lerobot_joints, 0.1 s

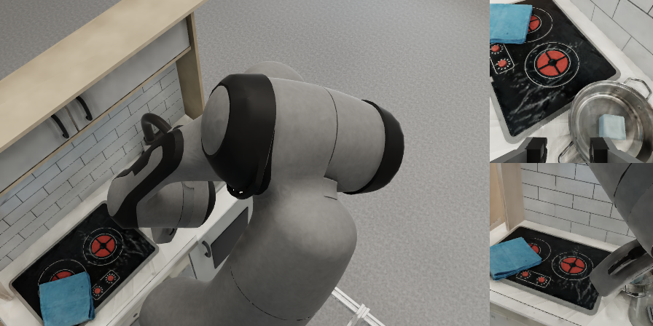R joints -97 30 58 -158 -4 174 -52, 363 -149 136, 27 33 -90, 84 -54 6, 32. Camera -82 38 1052, 34 -39 -86, -76 -65 0
{"j1.pos": -97.4, "j2.pos": 30.4, "j3.pos": 58.5, "j4.pos": -158.3, "j5.pos": -3.8, "j6.pos": 174.1, "j7.pos": -51.6, "grip.pos": 41}

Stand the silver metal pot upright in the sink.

{"j1.pos": -95.8, "j2.pos": 30.0, "j3.pos": 57.4, "j4.pos": -156.3, "j5.pos": -6.0, "j6.pos": 170.1, "j7.pos": -54.3, "grip.pos": 40}
